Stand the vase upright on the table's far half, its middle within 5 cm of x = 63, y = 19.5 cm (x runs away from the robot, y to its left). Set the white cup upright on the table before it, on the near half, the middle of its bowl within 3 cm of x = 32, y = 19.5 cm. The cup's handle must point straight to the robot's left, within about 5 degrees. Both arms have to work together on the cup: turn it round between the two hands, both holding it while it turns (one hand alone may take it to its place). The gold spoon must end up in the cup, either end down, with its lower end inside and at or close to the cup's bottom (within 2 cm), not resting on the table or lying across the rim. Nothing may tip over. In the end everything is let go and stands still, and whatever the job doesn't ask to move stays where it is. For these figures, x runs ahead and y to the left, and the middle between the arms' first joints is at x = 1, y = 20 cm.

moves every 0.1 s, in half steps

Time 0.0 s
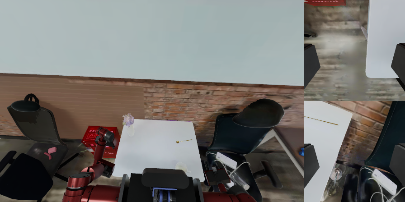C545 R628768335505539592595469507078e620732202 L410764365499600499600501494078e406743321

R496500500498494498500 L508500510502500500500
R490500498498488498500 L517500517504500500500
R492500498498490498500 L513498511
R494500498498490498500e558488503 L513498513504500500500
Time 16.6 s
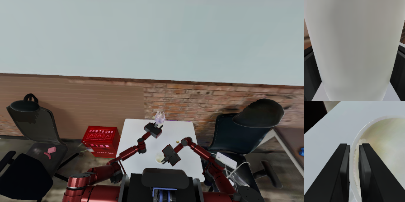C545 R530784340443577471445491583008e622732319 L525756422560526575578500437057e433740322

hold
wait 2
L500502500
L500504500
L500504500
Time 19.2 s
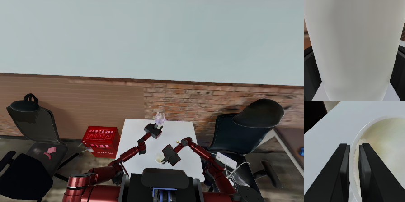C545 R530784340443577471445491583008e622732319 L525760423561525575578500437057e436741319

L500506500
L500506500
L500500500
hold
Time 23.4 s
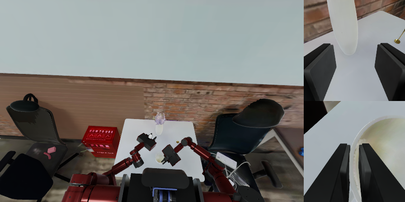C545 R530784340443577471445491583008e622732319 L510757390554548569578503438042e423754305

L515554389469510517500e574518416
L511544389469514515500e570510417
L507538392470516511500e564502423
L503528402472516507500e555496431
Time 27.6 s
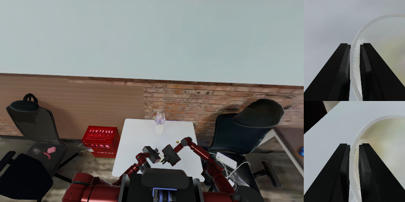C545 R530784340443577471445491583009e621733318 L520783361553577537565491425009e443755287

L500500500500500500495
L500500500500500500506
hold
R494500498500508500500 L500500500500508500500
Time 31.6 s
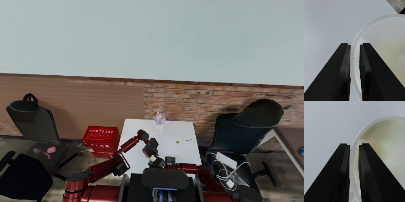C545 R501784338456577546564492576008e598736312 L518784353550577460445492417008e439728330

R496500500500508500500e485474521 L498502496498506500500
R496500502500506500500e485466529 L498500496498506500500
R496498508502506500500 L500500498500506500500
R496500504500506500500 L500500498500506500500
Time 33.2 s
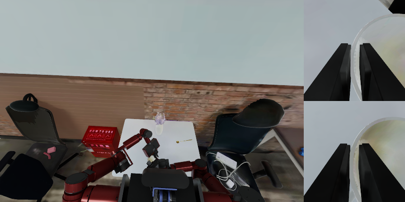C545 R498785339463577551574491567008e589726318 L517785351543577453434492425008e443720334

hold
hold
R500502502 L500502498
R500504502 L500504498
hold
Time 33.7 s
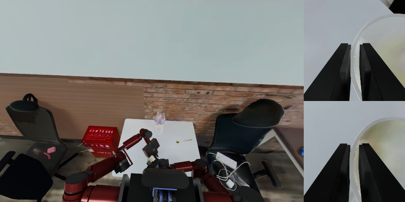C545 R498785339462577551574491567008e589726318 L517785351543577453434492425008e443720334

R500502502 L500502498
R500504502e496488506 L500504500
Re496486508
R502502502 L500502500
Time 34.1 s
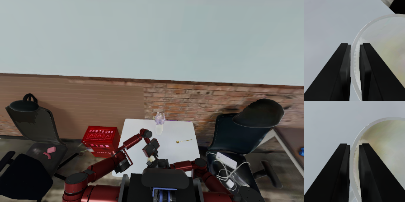C545 R498786339462577551574491567008e589725319 L517785352543577453434492425008e443719334

R500500500 L500500500
hold
hold
hold
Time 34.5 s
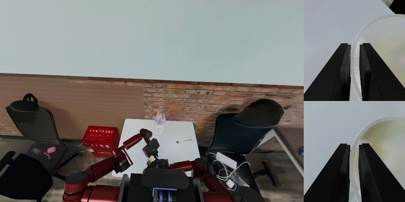C545 R498786339463577552574491567008e589725319 L517785352543577453434492425008e443719334

R500500500500500500532 L500500500500500500533
R500500500500500500532 L500500500500500500533
R500500500500500500517 L500500500500500500517
hold
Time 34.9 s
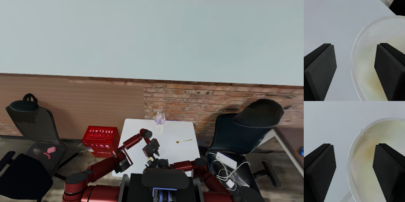C545 R498786339463577552574491567040e589724319 L517785351543577453434491425041e443720334

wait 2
R500480500 L500480500
R500460500 L500460500
R502458498500488500500 L496462504500488500500
R504464494500476500500 L492468506500476500500
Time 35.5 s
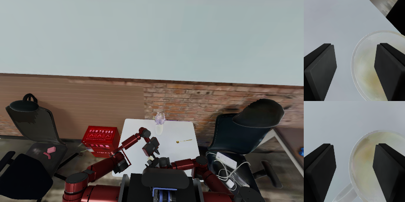C545 R498779338459577549569491572040e591722321 L517778352546577456439491421041e439724333

R510482496500470502500e551512512 L488486507502470498500
R512496495500468502500e558526503 L488500509502468498500
R516504491498468500500 L486504507500466500500
R514502491500466500500 L486504507500464500500
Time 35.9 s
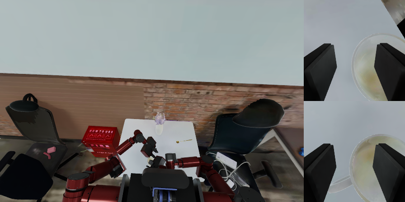C545 R500777336449577538551492585040e601724323 L515777354555577468459492409041e430734329

R516500495502466500500e550518498 L486504505500466500500
R516500497500466498500e548526490 L484502503500466500500
R514504493496468500500 L484502503500466500500
R516502499500468500500 L486504501500466500500
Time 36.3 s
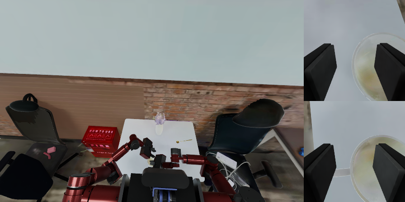C545 R502777334440577521523492597040e611726323 L511777356562577486488492401041e424745320

R518502501500466500500 L486502501500466498500
R516502499500466500500e530516489 L486502499500466498500
R518502503500468500500e521526483 L486504497498464500500
R514502497496468500500 L486502495498466500500
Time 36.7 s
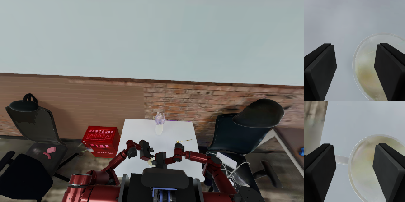C545 R506777333436577504496491600040e617727323 L508777356564577503515492402041e422752310

R516502501500466500500 L488500495500466500500
R514500503500466500500e500512492 L488502495500466500500
R508500504498482500500e495518488 L494502494500482498500
R504498498498484502500 L494500494500484498500
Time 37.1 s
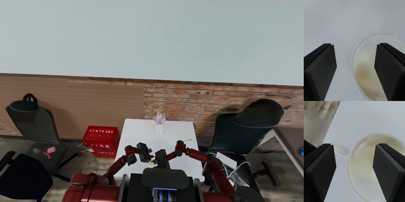C545 R508777333437577491475491596040e617728322 L506777356562577516535492407041e423756301

R510500498500476500500 L490500498500474500500
R508500502500480500500 L494500494500478500500e524512457
R506500504500482500500 L496500492500482500500e528510457
R506500504500480500500e480508495 L496500492498480498500
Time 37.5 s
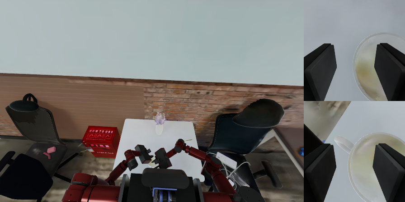C545 R510778334440577481460491591040e615728322 L504777356558577527550492414041e427759293

R506498502500480500500e478508493 L496500494498480498500
R500498498498488502500 L498500496500486500500
R502500502500488500500 L498500494500488500500e526502465
R504500502500484500500 L496500494500486500500e530502459
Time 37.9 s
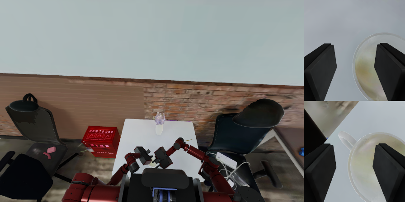C545 R511778334442577474450491586040e612729322 L503777355554577533559492420041e430759287

R502498504500486500500 L498500494498486498500
R504498502500488500500 L498500494500488498500
R504498502500488500500e484502497 L498500496500488500500
R502500502500492500500e484506495 L498500496500492500500e527496473
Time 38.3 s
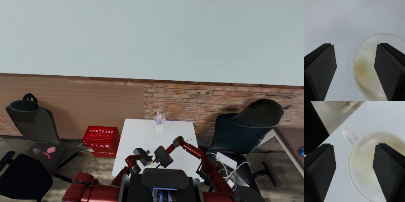C545 R513778334445577468442491581040e609728322 L502777354551577538567492426041e433760281

R498498500500494502500 L500500496500494500500e531494469
R502500500500490500500 L498500496498490500500
R502500502500488500500 L498500496500488500500
R502500502500490500500 L498500496500488498500
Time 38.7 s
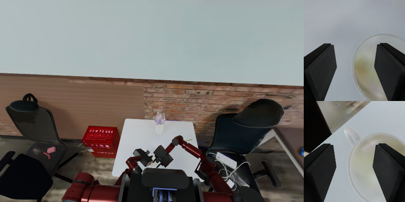C545 R513778334447577464435491576040e606727322 L501777354548577542573492432041e438759275

R504500502500490500500 L498500496498490500500
R502498502500492500500 L498500498500492500500e521494477
R502498502500492500500 L498500498500492500500e521494473
R502500502500488500500e478500497 L498502494498490500500
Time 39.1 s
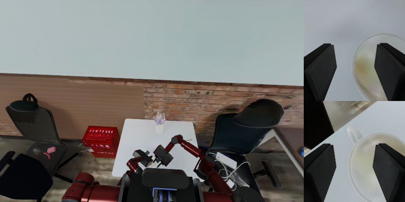C545 R514778335450577460430491571040e603725323 L500777353545577545578492438041e441758271

R502500502500490500500e476500495 L498500496500490498500
R498498498
hold
hold
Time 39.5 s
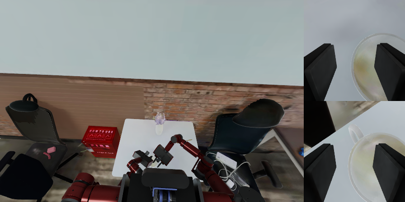C545 R514777335451577459428491569040e601726322 L500777353544577547580491440041e441758269

hold
R500512500 L500510500
R500524500 L500524498
R500528498 L500530496
R500518498 L500520498
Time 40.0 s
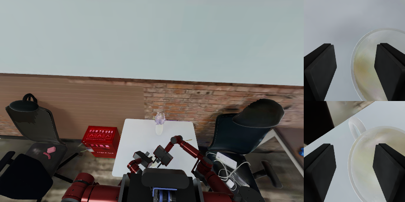C545 R514782335451577459428491569040e600727321 L500781353544577547580491440041e439758268

R500518498 L500520498
R500524498 L500526498
R502528498 L498530498
R500518498 L498522498e503498484
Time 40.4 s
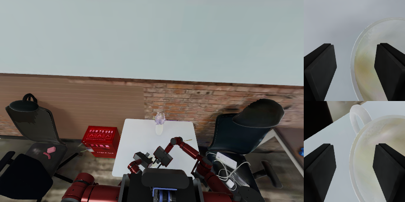C545 R515786335451577459428491569040e599728320 L500786353544577547579491440041e438759266

R500506498498500500495 L500510498500500502495e509496488
R500502498500500500495 L502502498500498500495
R500500500500500500491 L500500500500500500491
R500500500500500500491 L500500498500500500491
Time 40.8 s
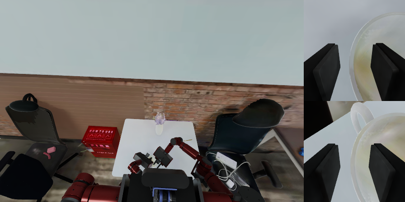C545 R515787335451577458428492569031e599728320 L500787353543577547580491440033e439758265

R500500500500500500491 L500500500500500500491
R500500500500500500491 L500502500498500500491
R500500500500500500491 L500500500500500500491
R500500500500500500491 L500498500500500500491
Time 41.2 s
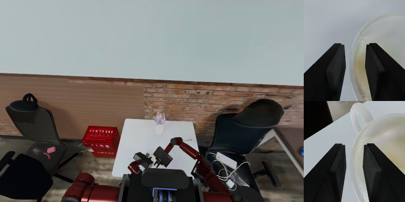C545 R515787335451577458428491569016e599728320 L500787353543577547580491440019e439758265

R500500500500500500492 L500500500500500500491
R500500500500500500493 L500500500500500500492
R500500500500500500495 L500502500500500500494
R500500500500500500495 L500500500500500500495
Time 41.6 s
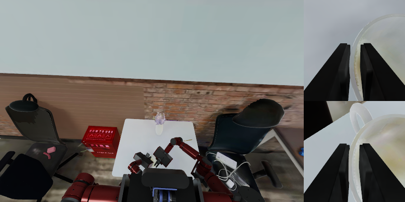C545 R514787335451577459428491569009e599728320 L501787353544577547580491440009e439758265

R500500500500500500495 L498500500500500500495
R500500500500500500495 L498500500500500500495
R500500500500500500506 L498502500500500500495
L498502500500500500495
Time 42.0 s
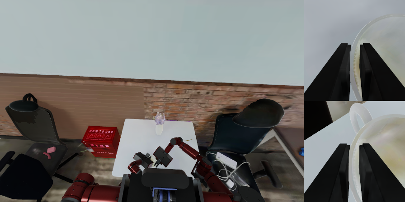C545 R514787335451577459428491569009e600729320 L501787353544577547580491440008e439758266

R502496498500508500500 L502496502500506502506
R502490496500514500500 L506490504500514502500
R502488494500524500500 L514486507500524500500
R500488494500532500500 L518486509500532500500
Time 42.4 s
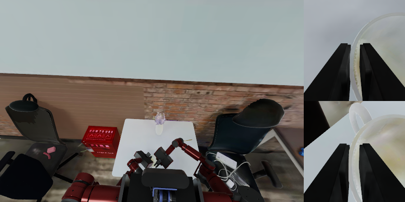C545 R514785334447577464436491576009e605731319 L502785353548577541573491432009e438759270

R502494494500534500500e543534476 L521490511502534500500
R502500494500534500500e535534472 L521496511502534500500
R498500494498534500500 L520498509500534500500
R500500496500532500500 L520498507500534500500
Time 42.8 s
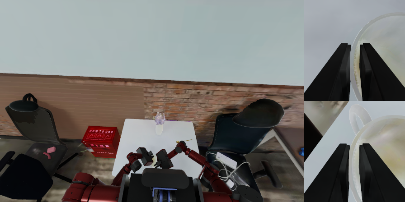C545 R514784332439577481461492592009e614738314 L508784354559577525550490414008e435759284

R500502496500532500500 L520496507502532500500e496490552
R498502496500534502500 L522498507502534502500e500486552
R498500498500534500500 L524500505502534502500
R500500498500532500500 L524498505500534500500
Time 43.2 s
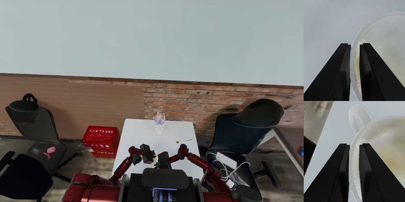C545 R513784332436577497486492599009e618742309 L513784355563577510526491404008e434756295

R498500500500532500500 L522498503500534500500
R498500500500532500500 L522496503502534500500
R498500500500532500500 L522498501502532500500
R498500502500528500500 L520498501502530500500
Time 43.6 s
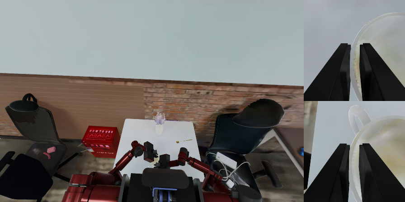C545 R513784333438577513510492599009e619745305 L518784354564577494502491400008e435751306

R496500500500520502500 L514498501500520500500
R498500500502518502500 L512498499500518500500
R498500502500520500500 L514498497500522500500
R498500502498520500500 L514498499502522502500
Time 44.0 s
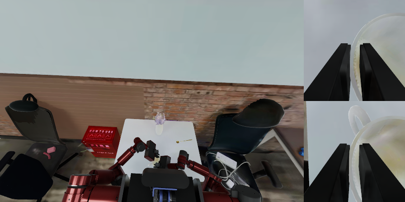C545 R512784333440577521523492597009e617747302 L521784354563577485488491401009e436746313

R498500500500512500500 L510498500502512500500
R498500500500510500500 L508498500500512500500
R498500502500514500500 L510500498500516500500
R498500502500514500500 L510500498500516500500
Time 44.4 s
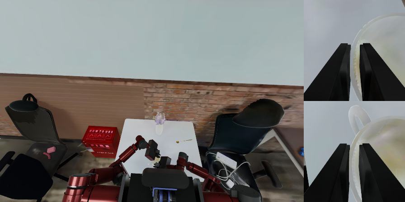C545 R512784334443577528535492593009e615748300 L523784354560577478476491403009e438742318

R498500500500514500500e496494508 L510500498500514500500
R500500502502512500500e501490516 L508498500500512500500
R500500504502508500500 L508498500500510500500
R500500502500508500500 L506500500502510500500
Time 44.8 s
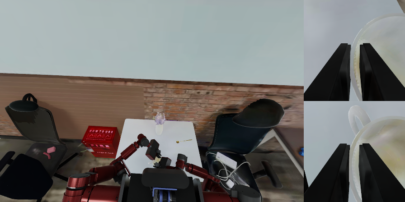C545 R512784334445577533542492590009e614748301 L524785353558577473469491405008e440738321

R500500502500508500500 L506500498502510500500e499484518
R498500500500508500500e499488520 L506498498500508500500e497484518
R498500500500506500500e501482528 L504500500500508500500
R502500504502506500500 L504500500502508500500
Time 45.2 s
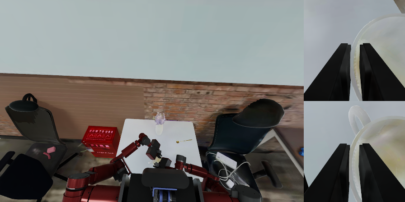C545 R512785335447577536548492587009e613746304 L526785353556577470462491408008e441735324

R500500502502506500500 L504498500502506500500
R498500500500506500500e497486518 L504500498500506500500
R500500502498506500500e499480526 L504500498500508500500
R502500504500506498500 L506498500500508500500
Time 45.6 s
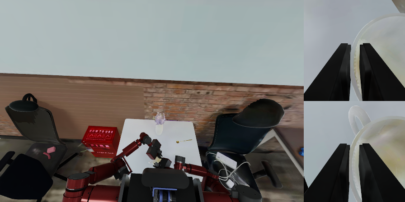C545 R512785335449577539553492585009e613744307 L526785352555577467458491410008e442732326

R500500502502506500500 L506500500500508500500
R498500502500506500500e497484520 L504500498500506500500e499482516
R500502500500506500500e497478528 L504498498500506500500e499482516
R500500504502504500500 L502500502502506500500
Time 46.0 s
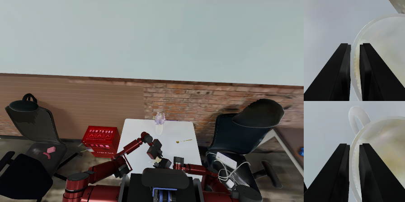C545 R512785335451577541556492582009e612742309 L527785352553577464454491412008e443729328

hold
Re497486514
Re497486514
hold
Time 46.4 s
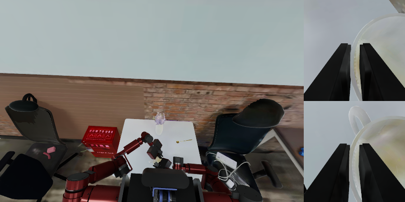C545 R512785335451577542557492582009e612740311 L528785352553577464453492412008e443728329

hold
hold
hold
R500502500 L502502500
